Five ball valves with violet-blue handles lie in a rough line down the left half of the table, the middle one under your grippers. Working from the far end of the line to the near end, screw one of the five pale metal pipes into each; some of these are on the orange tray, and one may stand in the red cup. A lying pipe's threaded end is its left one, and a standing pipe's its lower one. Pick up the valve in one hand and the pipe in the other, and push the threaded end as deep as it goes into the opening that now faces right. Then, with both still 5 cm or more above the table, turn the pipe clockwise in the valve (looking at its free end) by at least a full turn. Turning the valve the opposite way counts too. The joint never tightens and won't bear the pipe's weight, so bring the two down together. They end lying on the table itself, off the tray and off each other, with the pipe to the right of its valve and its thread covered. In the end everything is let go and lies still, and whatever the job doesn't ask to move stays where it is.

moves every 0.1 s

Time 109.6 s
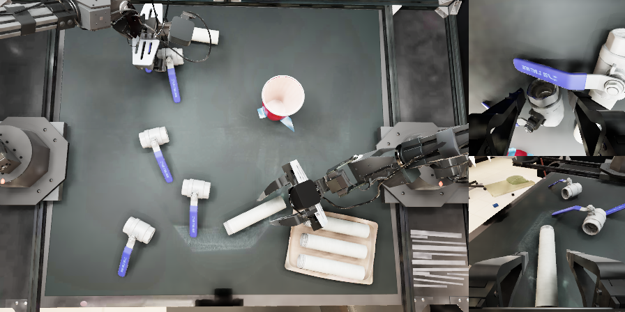C581 R523700251418544464538496408051 L466712345531595496513500599054

hold
hold
hold
hold
hold
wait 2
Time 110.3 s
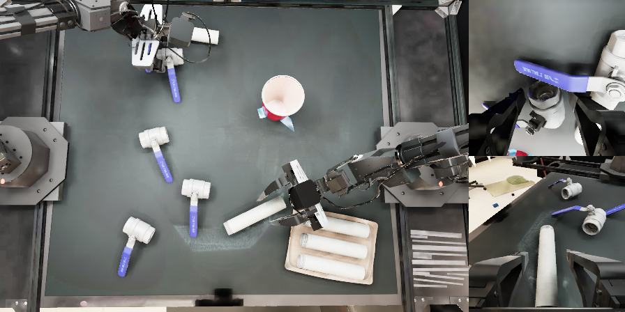C581 R523700251418544464538496408051 L466712345531595496513500599054

L500499500501500500460
L500499500501500500460
L501499501500500500460
L500499500500500500460
L500499500500500500460
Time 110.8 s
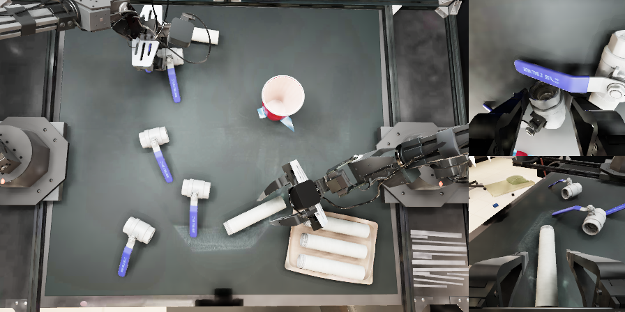C581 R523700251418544464538496408051 L466712344531595496513500599043

L501495502501500499490
L502491503
L502490499
L502489496501498499490
L505488487501495499490
L507489479501492499490
L509490476502492498490
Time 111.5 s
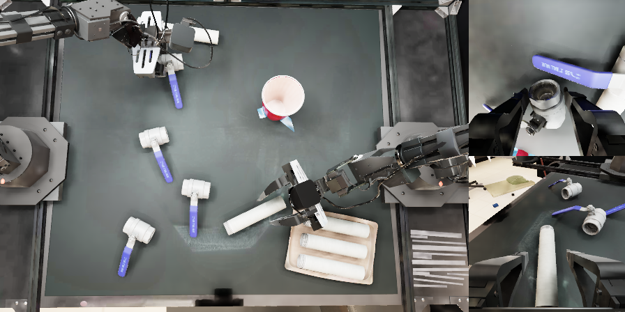C581 R523700251418544464538496408051 L466711339530595498506500600044

L509493477502493498490
L507493483502493498490
L505494487501494498490
L504494495501497498490
L504494496501497499490
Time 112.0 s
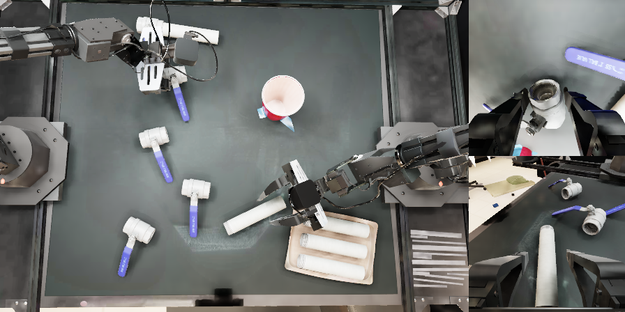C581 R523700251418544464538496408051 L468711331530595500499500600044

L503494496501496499490
L504494494502497498490
L505495494502497498490
L505495495502497498490
L505495495501497498490
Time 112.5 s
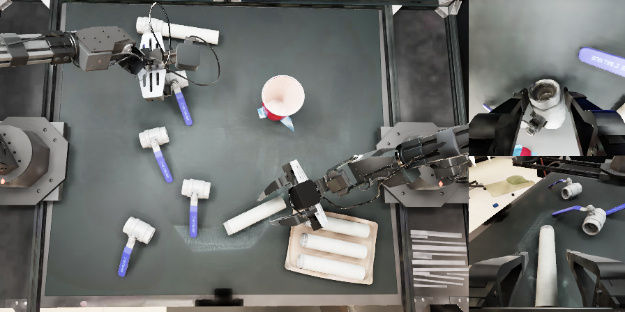C581 R523700251418544464538496408051 L469711328529596502494500600044

L503495497
L503494501
L503494502
L503493503
L503493503
L503494503
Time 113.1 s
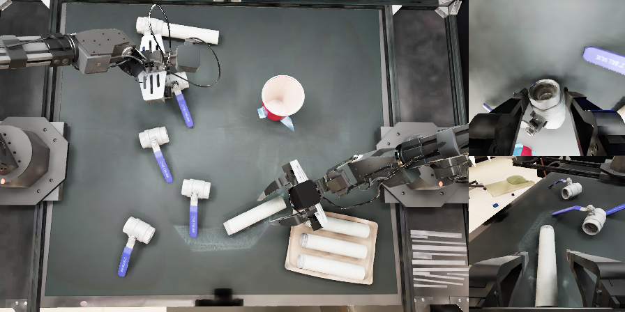C581 R523700251418544464538496408051 L469711327530595503493500600044

L502495503
L502497502
L501498502
L501499502
hold
L501499501
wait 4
L500505500
